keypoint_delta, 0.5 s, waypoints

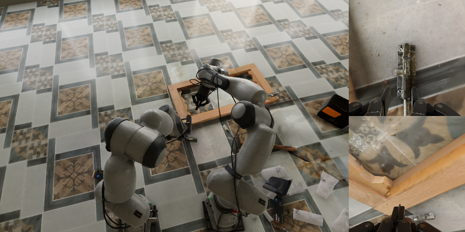R 134 1151 712, -30 81 -51, 89 4 -46, 5. L 43 1195 524, 34 94 -2, -7 0 -100, 33. Camera 1244, -2 87 49, 100 2 0

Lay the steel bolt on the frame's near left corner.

R502504500515500491506498497 L500501502502499506502498497
